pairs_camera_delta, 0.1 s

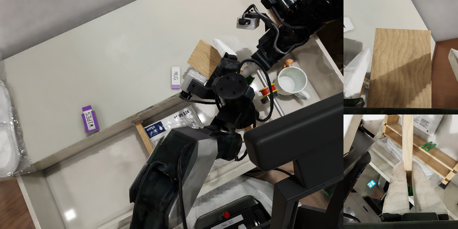R 172 -97 655, -53 50 68, 50 -46 74, 8. L 87 -133 667, -30 -75 58, 37 -66 -66, 98. Camera 762, 0 -19 -98

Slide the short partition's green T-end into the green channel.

R: position x=-1 y=+0 z=-5 rotation rx=+0.4 ry=-0.2 rz=+0.2 grip=-8 | L: position x=+11 y=+29 z=-14 rotation rx=-1.9 ry=-0.4 rz=+0.7 grip=+1
